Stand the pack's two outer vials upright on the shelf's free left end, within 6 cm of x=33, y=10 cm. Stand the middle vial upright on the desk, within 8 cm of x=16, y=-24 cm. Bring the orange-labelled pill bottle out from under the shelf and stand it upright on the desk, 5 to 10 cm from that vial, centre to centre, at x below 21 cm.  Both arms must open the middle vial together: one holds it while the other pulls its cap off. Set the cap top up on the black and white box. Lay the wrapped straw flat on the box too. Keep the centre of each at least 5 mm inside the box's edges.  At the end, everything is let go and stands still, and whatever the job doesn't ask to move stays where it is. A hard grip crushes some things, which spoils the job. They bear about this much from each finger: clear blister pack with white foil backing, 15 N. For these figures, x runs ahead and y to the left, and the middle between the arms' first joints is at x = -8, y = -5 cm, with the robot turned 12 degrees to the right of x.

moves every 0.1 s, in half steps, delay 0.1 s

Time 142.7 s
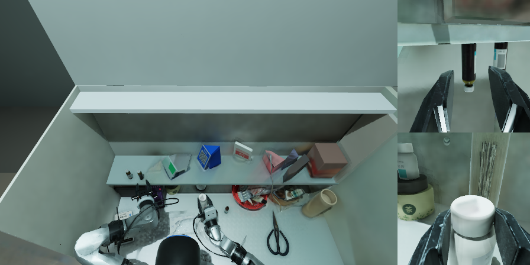C549 R509724344462496592592499538035e559719270 L442689346464526590407500463030e419664282

R531486480498482504490
R531486480498484502490
R535490482498486502490
R529488484498488504490e517480475
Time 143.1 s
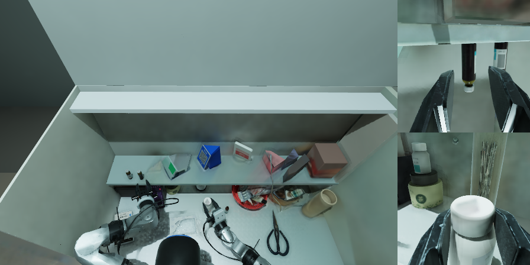C549 R512722340450498587587500550035e565713266 L442689346464526590407500463030e419664282

R527490488500492502490
R526494494500496500490
R516498499
R514508503
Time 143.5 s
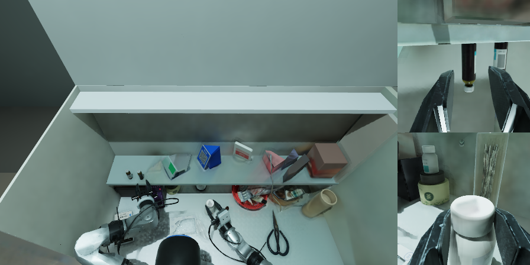C549 R514721338445497583583500555035e567710264 L442689346464526590407500463030e419664282

R514512503
R514514501
R512516499
R512514499
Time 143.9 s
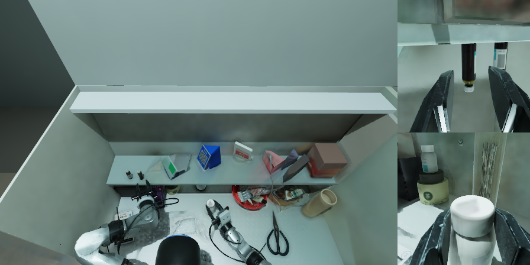C549 R515723338445497584584501555035e566711263 L442689346464526590407500463030e419664282

R510508499
R510504499
R510504499
R510504499
R510504499
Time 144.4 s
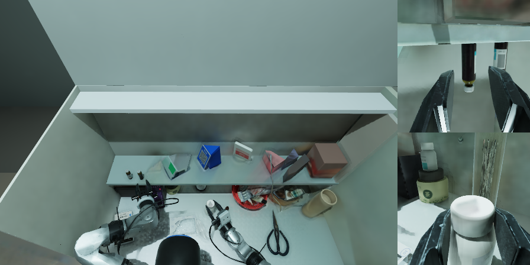C549 R515724338446497584584501555035e566712263 L442689346464526590407500463030e419664282

R508504502
R508504502
R506504502
R504502502
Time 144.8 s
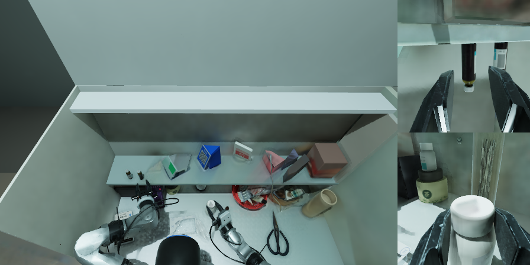C549 R516724338446497584584501554035e566712263 L442689346464526590407500463030e419664282

R502504500
hold
hold
R502502500498500500522
R502502500498500500522
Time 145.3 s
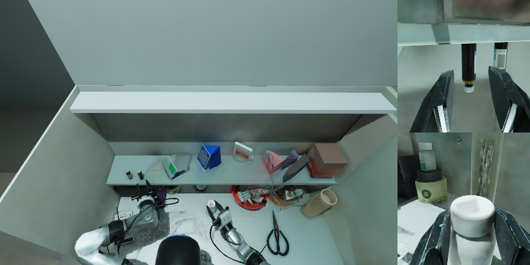C549 R516724338446497584584501554041e566711263 L442689346464526590407500463030e419664282

R500500500500500500515
R498496500
R498496500
R498496500
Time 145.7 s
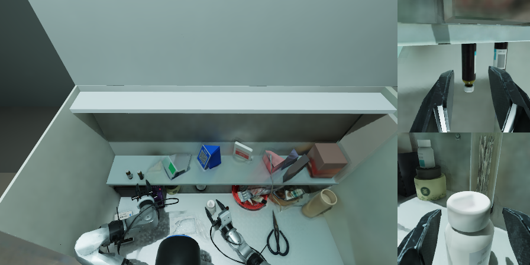C549 R516724338446498584584501554056e567711262 L442689346464526590407500463030e419664282

R498496500
R502494494
R507492488
R515488475
R518484469
R516482471
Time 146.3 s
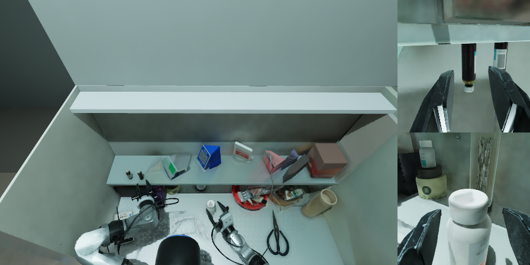C549 R519724334446499584584501554056e568709260 L442689346464526590407500463030e419664282

R515482477
R511486481
R509490483
R509490485
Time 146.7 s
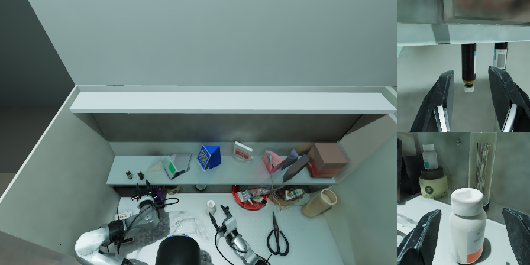C549 R521722330447498585585501553056e570705256 L442689346464526590407500463030e419664282

R509492487
R507492488
R507494488
R505496490
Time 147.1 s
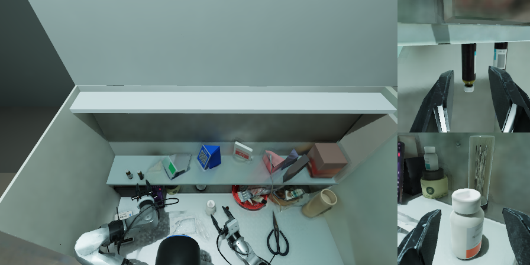C549 R523721328447498585585501553056e570703255 L442689346464526590407500463030e419664282

R502496494
hold
hold
hold
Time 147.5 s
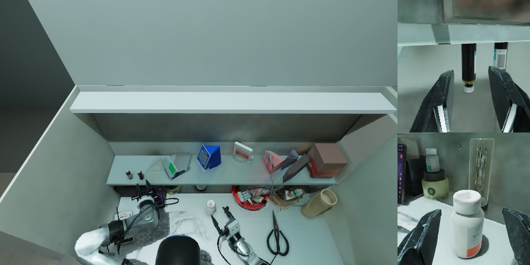C549 R523720328447497584584501554056e571702254 L442689346464526590407500463030e419664282

hold
hold
hold
hold
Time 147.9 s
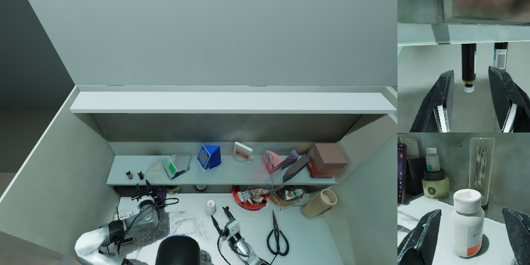C549 R523720328446497584584501554056e571702254 L442689346464526590407500463030e419664282

hold
hold
hold
hold
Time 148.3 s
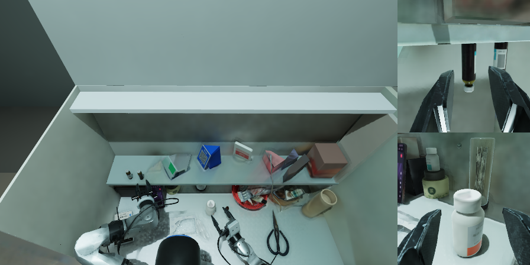C549 R523720328446497584584501554056e571702254 L442689346464526590407500463030e419664282

hold
hold
hold
hold
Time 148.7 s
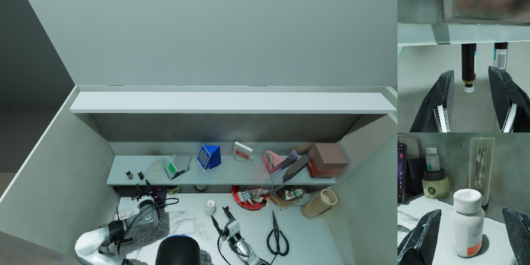C549 R523720328446497584584501554056e571702254 L442689346464526590407500463030e419664282

hold
hold
hold
hold
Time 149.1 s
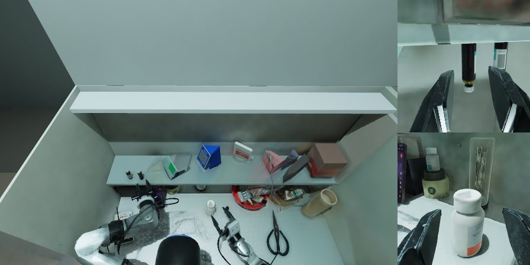C549 R523720328446497584584501554056e571702254 L442689346464526590407500463030e419664282

done
